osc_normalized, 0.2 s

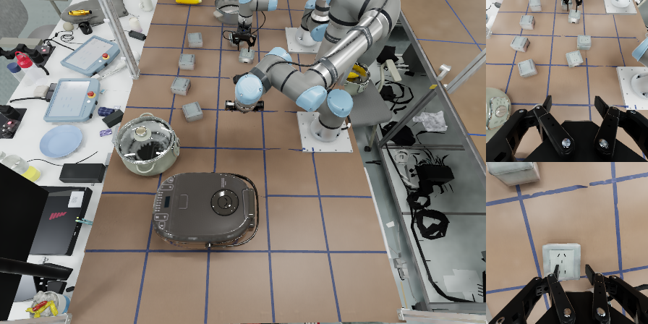R 412 -188 56, -1 0 -100, 99 -17 -1, 60. L 426 452 256, 0 -50 -87, -100 -1 0, 88. Camera 469 1124 1033, -4 -48 -87, -100 0 5

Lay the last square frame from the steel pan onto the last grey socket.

[-0.023, 0.012, -0.002, 0.000, 0.000, 0.000, -0.39, 0.000, 0.000, 0.000, 0.000, 0.000, 0.000, -1.00]
